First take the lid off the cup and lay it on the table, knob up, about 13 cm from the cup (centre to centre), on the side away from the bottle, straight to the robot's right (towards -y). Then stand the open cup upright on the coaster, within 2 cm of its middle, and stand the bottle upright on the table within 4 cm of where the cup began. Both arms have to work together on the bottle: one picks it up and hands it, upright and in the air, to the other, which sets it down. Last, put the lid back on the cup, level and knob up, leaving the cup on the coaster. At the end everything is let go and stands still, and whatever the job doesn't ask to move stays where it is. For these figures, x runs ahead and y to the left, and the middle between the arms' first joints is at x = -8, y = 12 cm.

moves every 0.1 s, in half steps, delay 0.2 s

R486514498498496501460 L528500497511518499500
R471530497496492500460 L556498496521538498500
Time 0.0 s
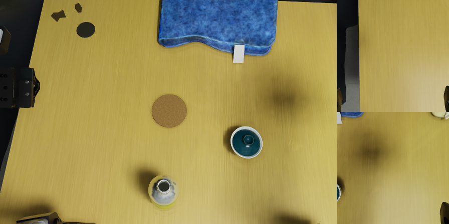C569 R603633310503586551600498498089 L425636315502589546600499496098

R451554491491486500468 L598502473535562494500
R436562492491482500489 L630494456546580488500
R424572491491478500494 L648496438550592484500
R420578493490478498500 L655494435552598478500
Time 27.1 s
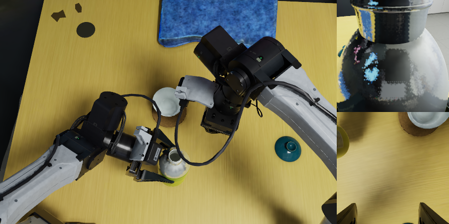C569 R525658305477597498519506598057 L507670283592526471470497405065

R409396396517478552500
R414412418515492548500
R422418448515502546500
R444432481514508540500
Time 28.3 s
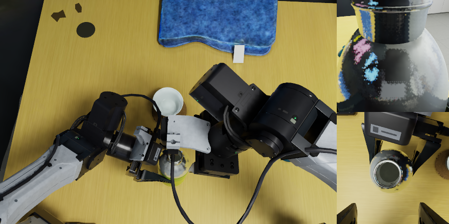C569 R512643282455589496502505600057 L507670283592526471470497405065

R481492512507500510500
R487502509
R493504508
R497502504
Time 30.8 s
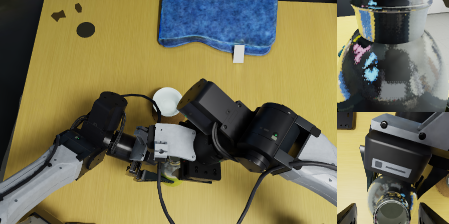C569 R504651282449586499501502600057 L507670283592526471470497405065

R496502504
R497502504
hold
hold
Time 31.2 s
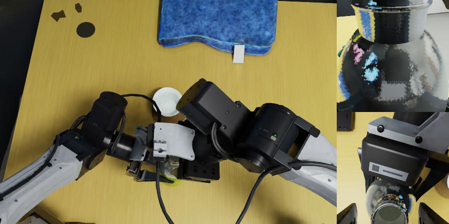C569 R504651282449586499502502600057 L507670283592526471470497405065

R499498503503500501460
R500496500501500502460
R500496500501500502479
R501498497500498500492
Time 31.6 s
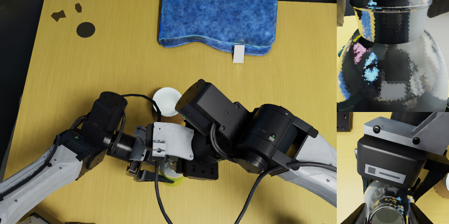C569 R503651283449586501502501600026 L507670283592526471470497405065

R501498497500498500492
R501498497500500500492
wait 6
L497506495493500504533
L495510489486500507533
R515498495 L472504480489506505520
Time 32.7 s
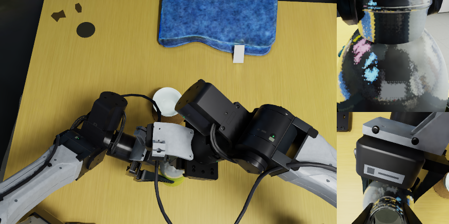C569 R503651283449586500502501600025 L507670283592526471470497405087

R530496494 L452496472492510502500
R548494489 L436478481496510500500
R558488486 L427466485495508498500
R572490500502512504490 L440468506495502498500
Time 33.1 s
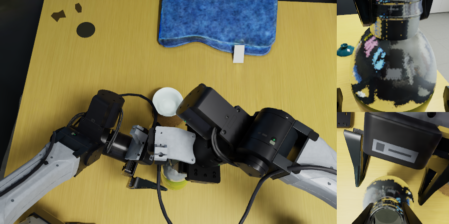C569 R506652280451587499502502600025 L503668283591527469469497405097

R580496516502526504490 L455480518493498499500
R586504542502542504490 L473500505487500502500
R590510562502554504490 L484506490486502503500
R587512579504564503490 L491508482486502503500
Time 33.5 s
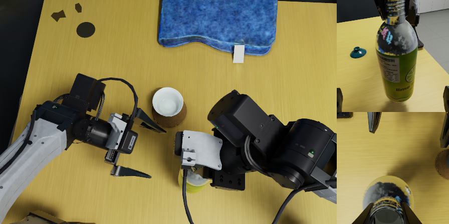C569 R519652280450587505512501599025 L496662289592527473471504404097

R584510585504566503490 L495508485485502501500
R582510586504566504490 L496508488485500501500
R584508585506568504490 L496508488485500501500
R585510585506566504490 L495508491486500503500
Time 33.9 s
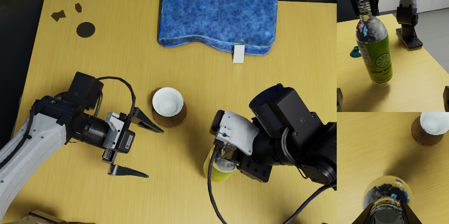C569 R535656291455587520544502590025 L495662288592527472470504405097

R584508583508564503490 L496508493487500502500
R567518571508556503490 L497506495492500502500
R551528557508546503490 L498502496
R527528540508530503490
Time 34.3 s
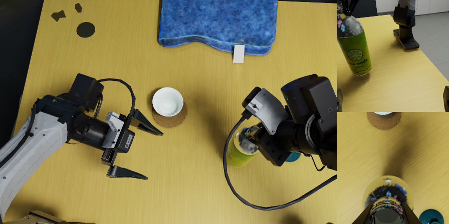C569 R549659301465588533571501571025 L495663287592526470469498405097

R514522531509518504490
R504510529512510505490
R502504526512506505490
R503506523508506503490
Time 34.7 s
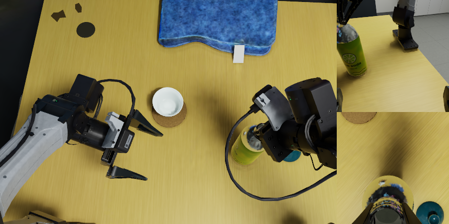C569 R552665303468587537578501563025 L495663287592525470469498405097

R504510521505506502490
R505510520504506500490
R506510517
R506510517
